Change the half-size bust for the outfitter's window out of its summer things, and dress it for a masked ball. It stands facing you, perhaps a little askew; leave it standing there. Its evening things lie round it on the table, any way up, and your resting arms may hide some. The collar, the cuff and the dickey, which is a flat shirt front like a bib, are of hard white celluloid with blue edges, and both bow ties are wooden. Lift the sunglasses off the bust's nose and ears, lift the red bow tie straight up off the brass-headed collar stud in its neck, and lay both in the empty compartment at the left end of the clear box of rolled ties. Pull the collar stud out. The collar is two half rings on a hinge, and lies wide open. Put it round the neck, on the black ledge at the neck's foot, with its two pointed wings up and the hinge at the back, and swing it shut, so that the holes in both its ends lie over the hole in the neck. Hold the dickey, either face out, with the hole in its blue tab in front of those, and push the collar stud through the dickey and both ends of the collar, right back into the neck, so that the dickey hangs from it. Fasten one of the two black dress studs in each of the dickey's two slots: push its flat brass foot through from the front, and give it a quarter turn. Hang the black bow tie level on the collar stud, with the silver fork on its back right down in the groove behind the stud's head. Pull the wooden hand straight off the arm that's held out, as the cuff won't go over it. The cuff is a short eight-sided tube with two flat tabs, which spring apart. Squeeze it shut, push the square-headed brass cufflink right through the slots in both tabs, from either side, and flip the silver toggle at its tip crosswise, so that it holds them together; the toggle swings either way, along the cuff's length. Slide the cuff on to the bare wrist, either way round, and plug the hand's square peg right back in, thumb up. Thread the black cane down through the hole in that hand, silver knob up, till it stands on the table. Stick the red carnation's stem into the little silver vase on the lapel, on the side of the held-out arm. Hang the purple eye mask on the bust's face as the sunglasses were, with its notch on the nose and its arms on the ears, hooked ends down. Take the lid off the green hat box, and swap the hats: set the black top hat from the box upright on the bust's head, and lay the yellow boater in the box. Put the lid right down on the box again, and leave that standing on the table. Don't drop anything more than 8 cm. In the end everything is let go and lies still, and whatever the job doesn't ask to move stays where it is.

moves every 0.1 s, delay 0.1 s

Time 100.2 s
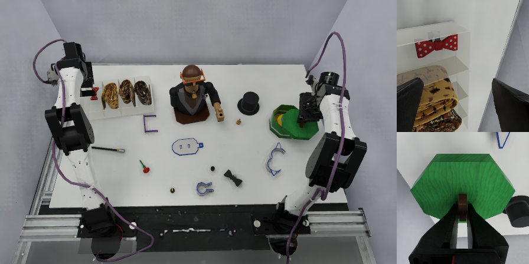C560 R607709386504590544400501508012 L391714431465583543485450585086

R490502528495501501490
R493502517495501501490
R495501512496501501490
R496499509497501500490
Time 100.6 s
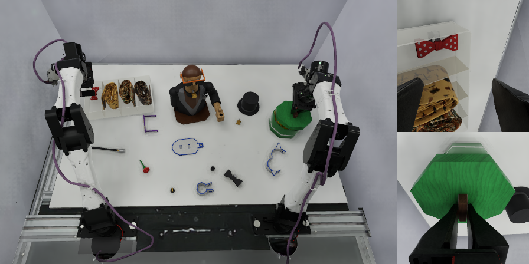C560 R604711397503591541400500506012 L391714431465583543485450585086

R496498510
R495499508
R496502504
R498505500
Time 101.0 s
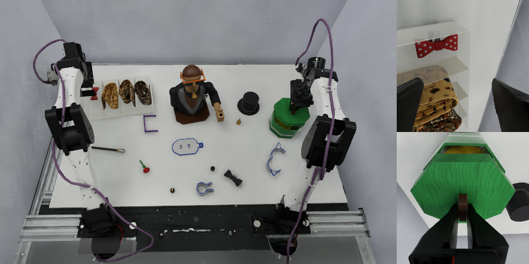C560 R603711401503591541400500505012 L391714431465583543485450585086

R500504498
R500505497
R500507497
R500510496
R500510496
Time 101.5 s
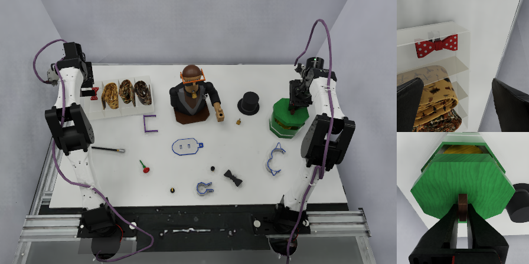C560 R603713401503591540400500505012 L391714431465583543485450585086

R500508496
R500503497
R500503497
R500503497
